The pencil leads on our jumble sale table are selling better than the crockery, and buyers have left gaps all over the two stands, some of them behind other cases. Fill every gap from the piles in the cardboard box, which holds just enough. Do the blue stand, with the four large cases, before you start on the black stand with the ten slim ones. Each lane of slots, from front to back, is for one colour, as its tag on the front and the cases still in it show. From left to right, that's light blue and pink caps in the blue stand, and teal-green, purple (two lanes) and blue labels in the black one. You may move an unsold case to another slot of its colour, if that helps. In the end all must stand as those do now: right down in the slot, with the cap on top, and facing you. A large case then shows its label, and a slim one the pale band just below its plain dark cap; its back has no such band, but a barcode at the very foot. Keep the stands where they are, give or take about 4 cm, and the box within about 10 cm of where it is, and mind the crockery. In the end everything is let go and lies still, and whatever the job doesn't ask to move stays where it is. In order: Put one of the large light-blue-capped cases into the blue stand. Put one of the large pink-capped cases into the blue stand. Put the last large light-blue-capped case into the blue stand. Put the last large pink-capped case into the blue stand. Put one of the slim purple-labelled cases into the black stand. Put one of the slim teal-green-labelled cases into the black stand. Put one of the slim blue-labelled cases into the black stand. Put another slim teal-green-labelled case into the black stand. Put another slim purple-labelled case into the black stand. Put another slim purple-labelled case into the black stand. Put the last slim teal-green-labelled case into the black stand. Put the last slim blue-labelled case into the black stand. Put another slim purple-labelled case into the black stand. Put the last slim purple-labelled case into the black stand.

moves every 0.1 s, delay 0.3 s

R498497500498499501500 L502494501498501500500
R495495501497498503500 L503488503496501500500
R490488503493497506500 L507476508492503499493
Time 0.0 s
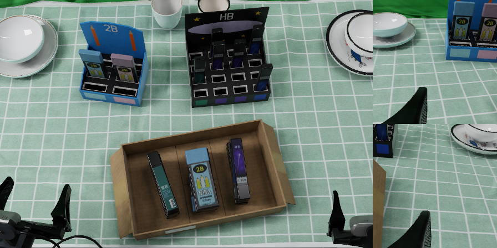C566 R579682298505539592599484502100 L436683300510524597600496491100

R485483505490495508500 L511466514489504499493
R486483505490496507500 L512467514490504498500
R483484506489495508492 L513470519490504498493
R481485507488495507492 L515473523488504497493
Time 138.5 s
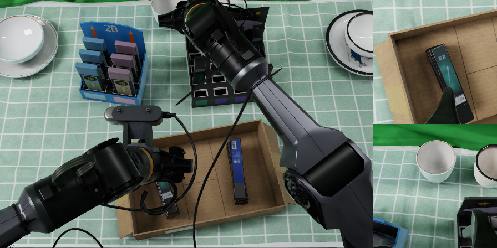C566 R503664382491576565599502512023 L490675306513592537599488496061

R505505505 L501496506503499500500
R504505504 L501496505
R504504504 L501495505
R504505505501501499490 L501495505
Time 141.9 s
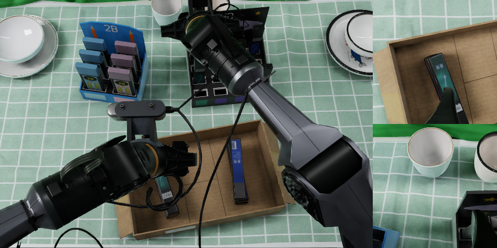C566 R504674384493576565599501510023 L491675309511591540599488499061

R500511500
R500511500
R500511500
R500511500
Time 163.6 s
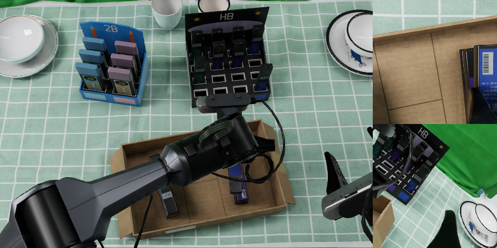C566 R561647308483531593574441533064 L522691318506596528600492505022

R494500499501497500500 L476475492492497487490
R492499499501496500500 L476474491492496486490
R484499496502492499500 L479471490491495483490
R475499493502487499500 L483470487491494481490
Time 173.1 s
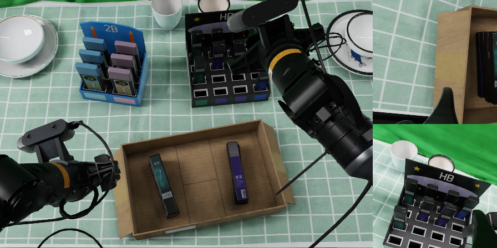C566 R530643357488560579593479530022 L463674299517593533593474525063

R513524534489510508490 L489497506508500503500
R514528532490509507490 L493496506506500501500
R513531530490508507490 L497496505505500500500
R511527524492507506490 L499496505504500500500
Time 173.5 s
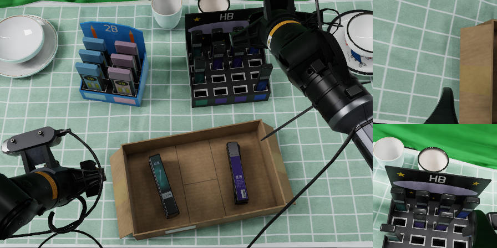C566 R533649369492568572597490520022 L456676299509591540596481522063

R508527515495504504490 L499496505504500500500
R505525508498502502490 L499496505504500500500
R504518505 L499496505504500500500
R502517505 L500496504
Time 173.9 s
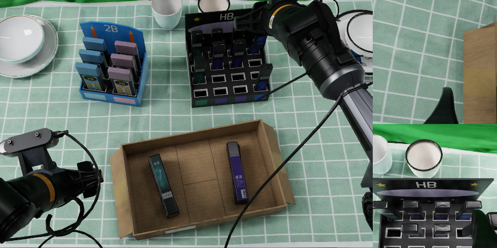C566 R537659378493576565599499512022 L455676299509590542596481521063

R503516504 L500497503
R503516504
R503515504
R504510504
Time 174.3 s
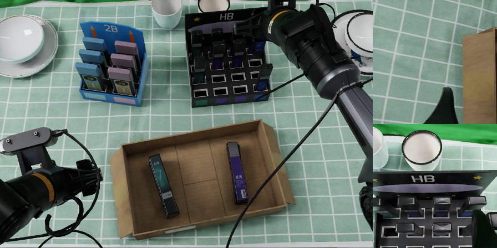C566 R537665378493577564599500511022 L455675300508589544596481520063

R504509504
R503509504
R504511504
R504512504
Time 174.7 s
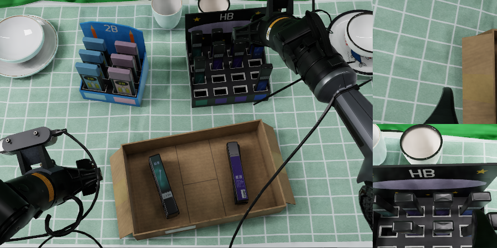C566 R537668378492577564599501511022 L455675300508589545596481520063

R504509504
R504506504
R504503503
R504503503
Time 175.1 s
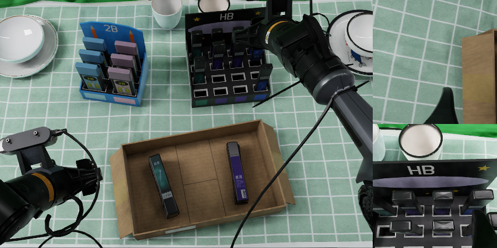C566 R537671378492577564599501511022 L455675300508589545596481520063

R504503503
R503502503
R502501502
hold
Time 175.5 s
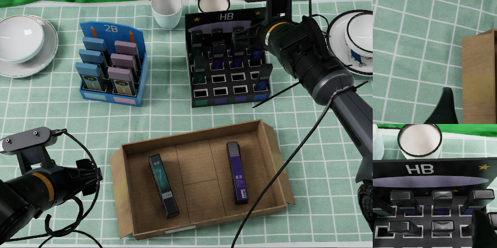C566 R537672378493576564599500511022 L455675300508589545596481520063

hold
hold
R500502499
R500504499
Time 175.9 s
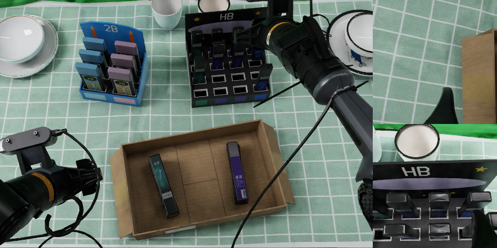C566 R538672379493576565599500511023 L455675300508589545596481520063

R500506499
R500507500
R500506500
R500506500
R500507500
R500506500
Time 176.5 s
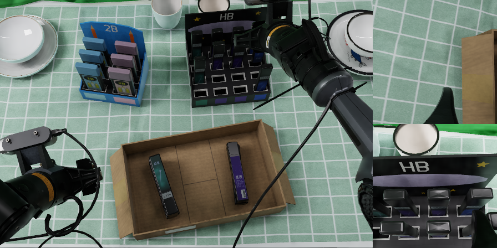C566 R538674379493576565599500511023 L455675300508589545596481520063

R500507501
R500507501
R500506501
R500507500
